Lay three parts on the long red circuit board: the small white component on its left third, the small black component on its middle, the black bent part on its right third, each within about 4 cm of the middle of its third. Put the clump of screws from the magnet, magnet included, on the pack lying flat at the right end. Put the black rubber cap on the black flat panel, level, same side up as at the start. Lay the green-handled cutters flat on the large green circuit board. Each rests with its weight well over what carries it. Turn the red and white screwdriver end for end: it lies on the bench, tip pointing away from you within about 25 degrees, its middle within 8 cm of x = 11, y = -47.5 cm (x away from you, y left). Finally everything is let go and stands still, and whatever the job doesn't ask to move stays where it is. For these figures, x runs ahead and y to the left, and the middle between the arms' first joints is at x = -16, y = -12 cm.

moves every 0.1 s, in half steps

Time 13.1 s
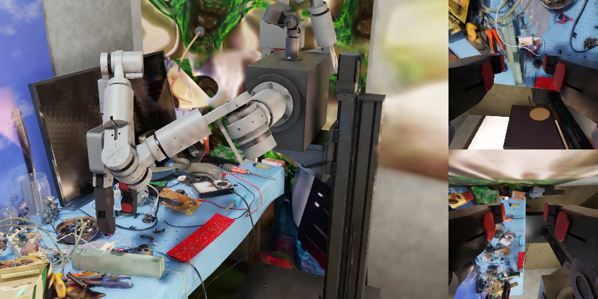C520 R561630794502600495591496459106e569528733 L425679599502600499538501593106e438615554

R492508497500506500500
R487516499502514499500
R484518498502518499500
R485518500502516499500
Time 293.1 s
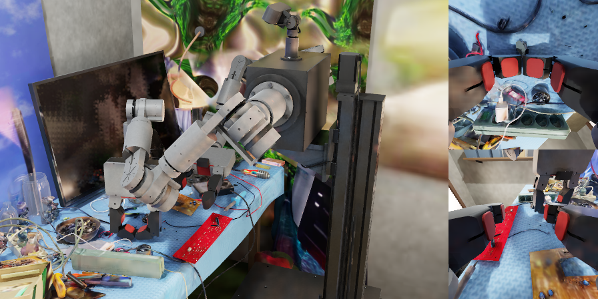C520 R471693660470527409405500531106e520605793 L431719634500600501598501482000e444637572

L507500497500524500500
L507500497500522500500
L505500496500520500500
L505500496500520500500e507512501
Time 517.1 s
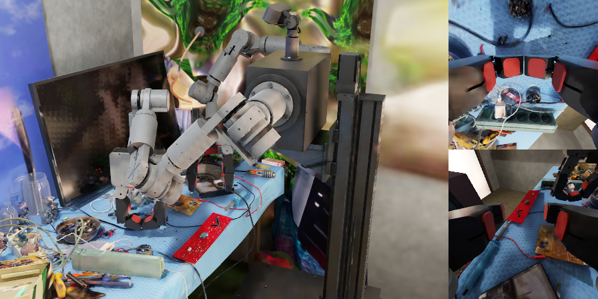C520 R489690685499547412400499501106e520578787 L435712639500600500599500483000e446638582

L489474489500508500500
L489474489500508500500
L488476487500508500500
L487476490500508500500e482470483
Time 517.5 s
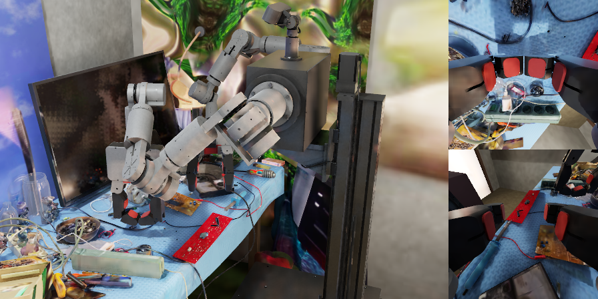C520 R489690685499547412400499501106e520578787 L433707637500600500597500477000e444634581

L487476490500508500500e482466483
L489476489500508500500
L492482490500508500500
L495490498
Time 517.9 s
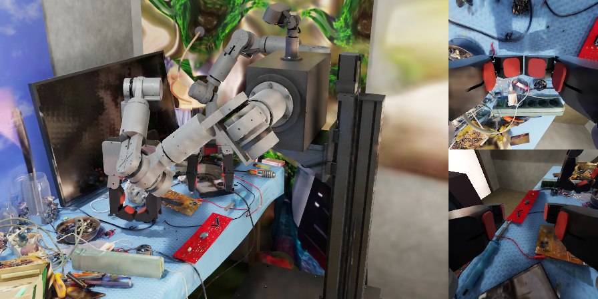C520 R489690685499547412400499501106e520578787 L431703635500600500596500471000e441629579

hold
hold
hold
L506508504498492501500
L513516512500484500500
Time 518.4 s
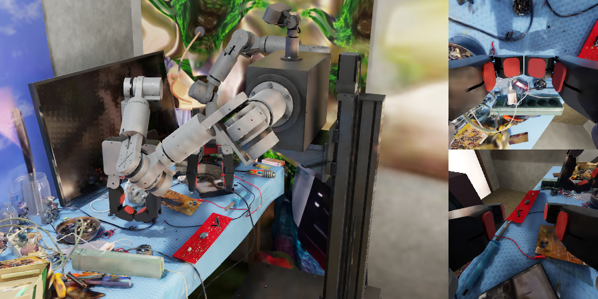C520 R489690685499547412400499501106e520578787 L431703635500600500596500473000e441629579

L514520514500482500500
L513520512500484500500
L512520514500484500500
L512520513500484500500
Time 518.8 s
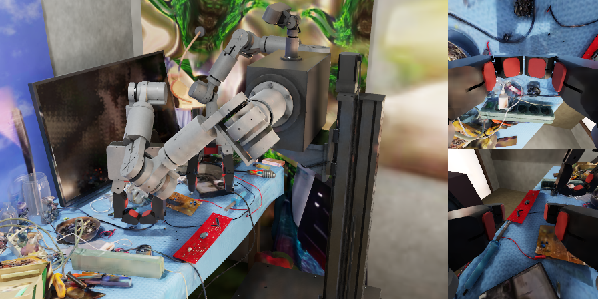C520 R489690685499547412400499501106e520578787 L434707637500600500599500485000e443633581

L511518511500486500500e503508503
L510516509500488500500
L508512510500490500500
L507514506500492500500
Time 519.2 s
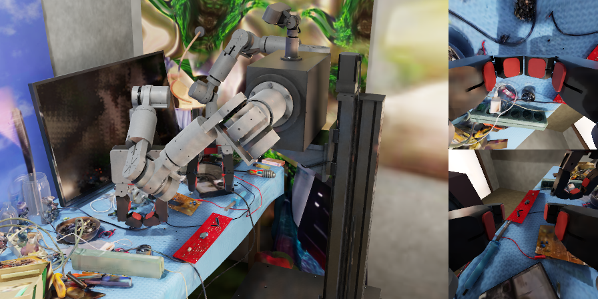C520 R489690685499547412400499501106e520578787 L436711640500600500600500495000e444635582

L506514504
L503512503500496500500
L503512503
L503512503500496500500
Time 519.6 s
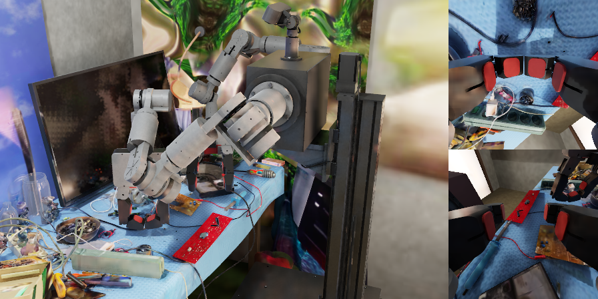C520 R489690685499547412400499501106e520578787 L437714640500600500600500498000e445636582

L501508502
L500506500e509514507
L501508502e511516506
L503508501
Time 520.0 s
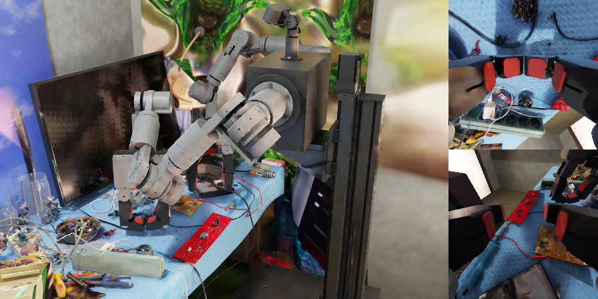C520 R489690685499547412400499501106e520578787 L437715641500600500600500499000e447638583

L500508500
L500508500
L501504502
L500504500
